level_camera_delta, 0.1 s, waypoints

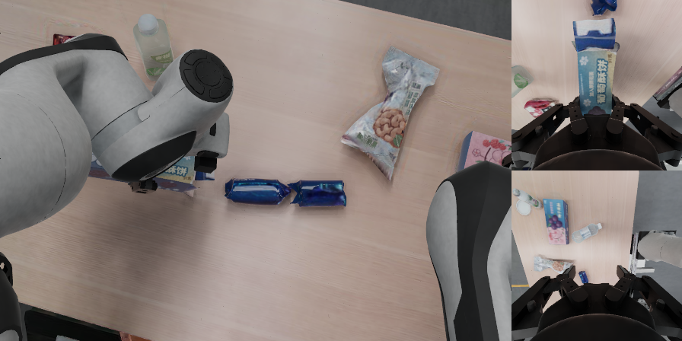R 283 749 174, -2 100 -1, -27 -2 -96, 85. L -186 955 328, -40 92 -1, -3 -2 -100, 54. Camera 1066, 0 95 31, 100 0 0

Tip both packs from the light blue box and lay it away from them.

L447537500502500474499
